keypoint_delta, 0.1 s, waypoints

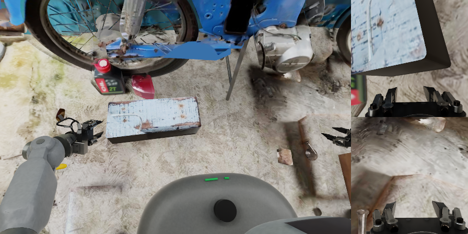R 789 865 260, -27 77 57, 90 -1 43, 66. L -244 882 259, 29 80 53, -3 56 -83, 47. Camera 934, 8 94 33, 100 -9 0

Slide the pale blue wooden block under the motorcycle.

R497508499504500501496501498 L508518509500498503499503496
